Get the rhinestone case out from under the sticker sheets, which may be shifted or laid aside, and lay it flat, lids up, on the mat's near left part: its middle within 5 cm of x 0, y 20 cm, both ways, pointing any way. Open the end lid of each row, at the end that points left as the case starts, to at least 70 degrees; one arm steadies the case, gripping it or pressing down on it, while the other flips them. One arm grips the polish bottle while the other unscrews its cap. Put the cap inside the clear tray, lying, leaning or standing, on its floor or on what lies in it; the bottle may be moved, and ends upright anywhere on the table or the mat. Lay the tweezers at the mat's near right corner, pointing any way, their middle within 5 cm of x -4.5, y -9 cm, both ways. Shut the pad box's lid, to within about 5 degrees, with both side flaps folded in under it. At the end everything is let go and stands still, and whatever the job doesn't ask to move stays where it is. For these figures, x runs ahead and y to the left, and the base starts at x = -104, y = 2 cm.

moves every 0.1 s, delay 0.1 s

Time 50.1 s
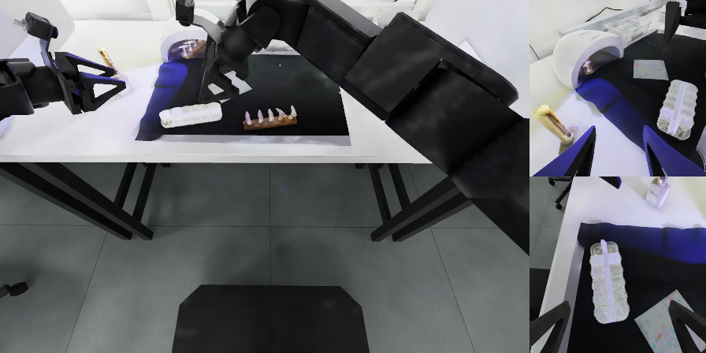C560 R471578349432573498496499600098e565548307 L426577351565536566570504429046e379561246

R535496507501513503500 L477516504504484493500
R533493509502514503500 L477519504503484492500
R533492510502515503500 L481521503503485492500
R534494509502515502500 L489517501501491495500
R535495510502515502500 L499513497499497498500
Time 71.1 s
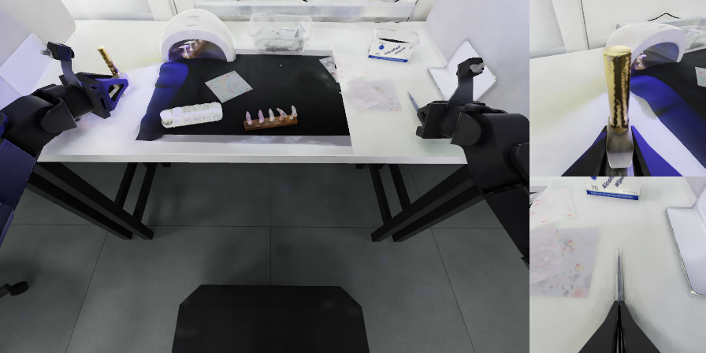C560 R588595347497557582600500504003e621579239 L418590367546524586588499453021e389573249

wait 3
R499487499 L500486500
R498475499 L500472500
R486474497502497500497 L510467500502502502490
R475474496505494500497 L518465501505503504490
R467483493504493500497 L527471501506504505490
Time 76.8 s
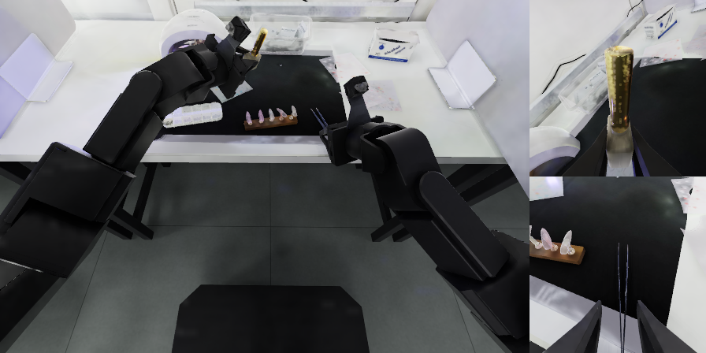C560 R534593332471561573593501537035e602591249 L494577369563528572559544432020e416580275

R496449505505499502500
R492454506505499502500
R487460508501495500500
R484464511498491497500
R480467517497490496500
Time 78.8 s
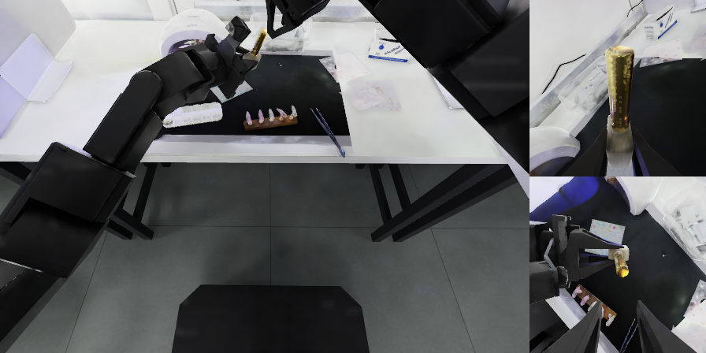C560 R505556356463586534566499575035e588541304 L494577369563528572559544432020e416580275

R499491508500498496500
R500495507498499498500
R499495507498499499500e499475504
R495495504498498499500e499471505
R502492505501499497500
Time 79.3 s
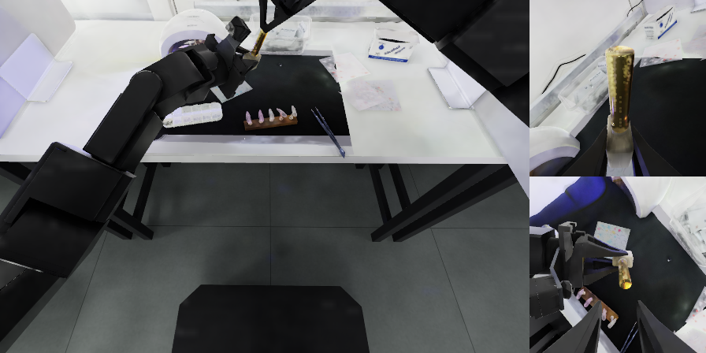C560 R502554358465589529562499578035e587531306 L494577369563528572559544432020e416580275

R504495503
R503498501
R503498501
R503498501
R502498501
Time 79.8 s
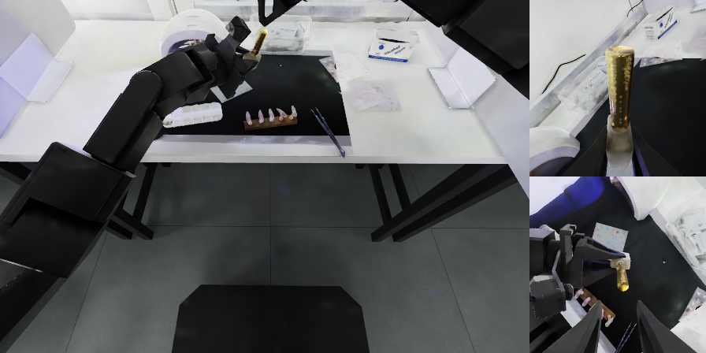C560 R502552359465589529562499578035e586527307 L494577369563528572559544432020e416580275

R502500500
R502500500
R502499501
R502499501
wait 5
R497508504
R494514507
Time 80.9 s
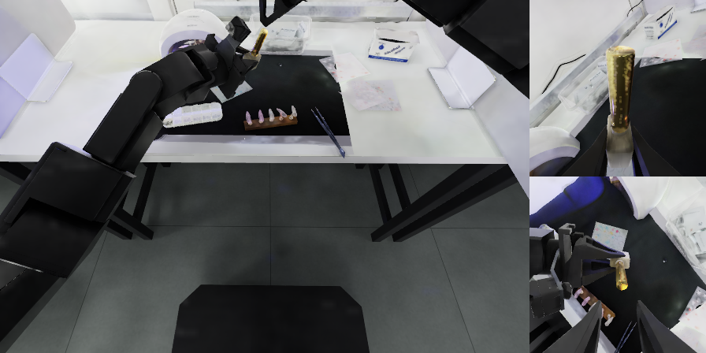C560 R502553360464589530562499578035e586526307 L494577369563528572559544432020e416580275

R494514507e493492503
R491517503e493490503
R493514501500499497500
R493505503
R492501501
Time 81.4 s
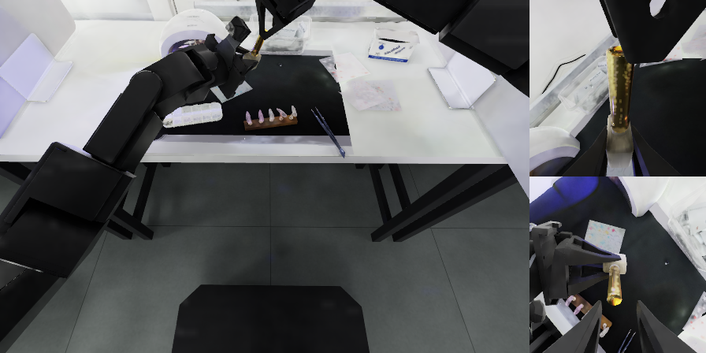C560 R502560362465589529563500578035e586525308 L494577369563528572559544432020e416580275

R490502500e493491503
R489504500e492490503
R492505500
R491505501
R489505499
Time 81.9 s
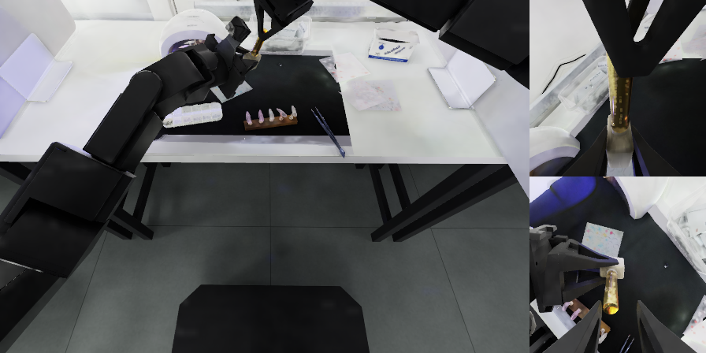C560 R501561364465589529563499577035e585523308 L494577369563528572559544432020e416580275

R490504498
R491502497
R492501497e495495502
R492501497e495495502
R494501497
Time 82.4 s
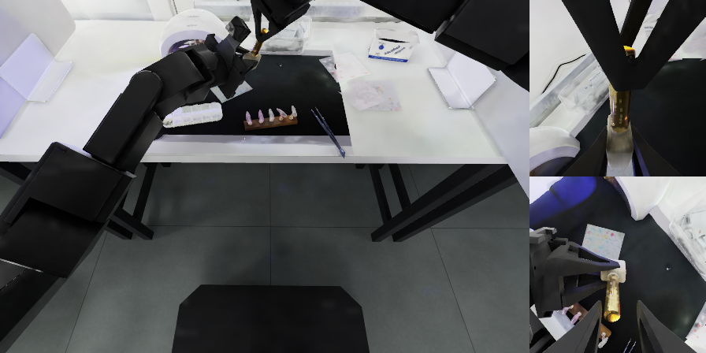C560 R500563364465589529563500577035e584523308 L494577369563528572559544432020e416580275

R494496499
R494497499
R495498499
R498499499
hold
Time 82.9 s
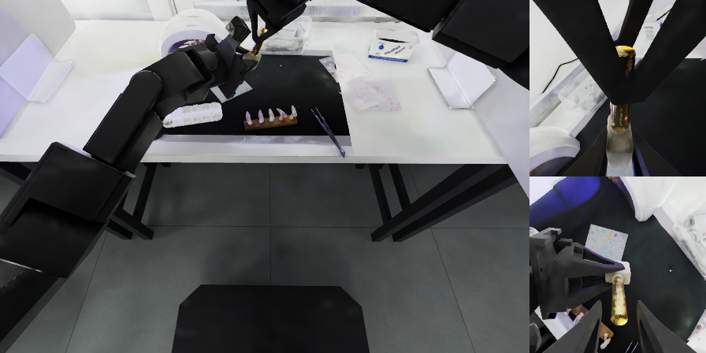C560 R499563363465589529562499578035e583522309 L494577369563528572559544432020e416580275

hold
R500500500500500500465
R500500500500500500465
R500500500500500500479
R500501500500500500486
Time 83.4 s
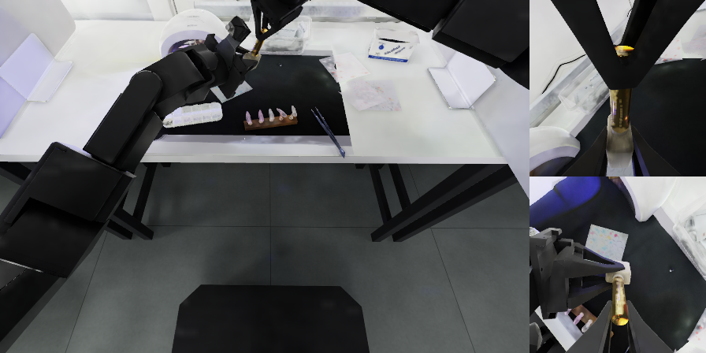C560 R499563363465589529562499578014e583522309 L494577369563528572559544432020e416580275

R500500500500500500486
R500501500500500500486
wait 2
R500500500508479493490
R500500500517458486490
R503500502520453483490
R503500503519454484490
R501500503518454483490
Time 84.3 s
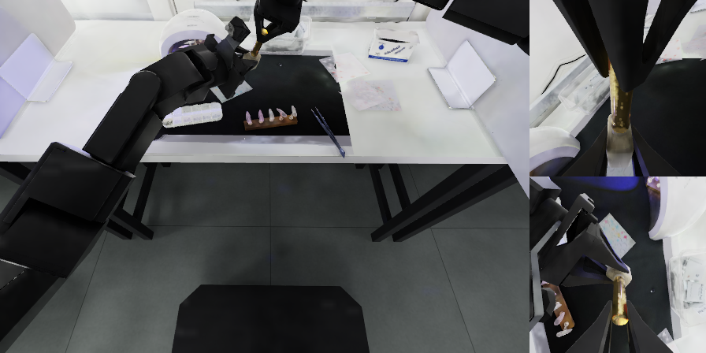C560 R499563362464589529496467594014e581514309 L494577368564528572558544431020e416580275

R500499504519454483490e481486504
R499499504519454484490e484490503
R500499504517455486490
R500499500518454484490 L502499499
R502497499521452482490 L504495497
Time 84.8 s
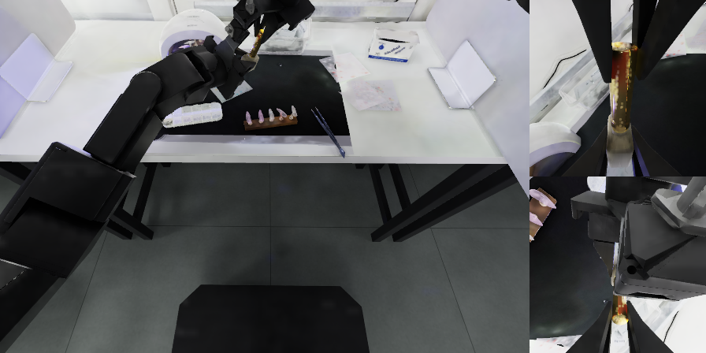C560 R498563364463589528425454547014e574504310 L493579370562529573560544433020e416580275

R503499497521450482490 L505496496
R503501496521450482490 L506498496
R505503497520451482490 L506497496
R505503497519452483490 L505498496
R505502499519453484490e505497498 L505497497
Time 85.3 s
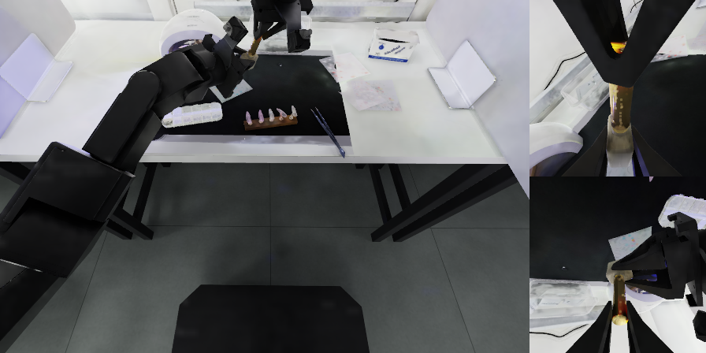C560 R497563364465589529415482451014e570488307 L493578370562529573560544433020e416580275

R504502500519453484490e507503500 L504498497
R501502500518453486490 L502499499
R502503503517454486490 L500502500
R499501503518454486490e494503502
R496501503519453485490e491505503 L498499502
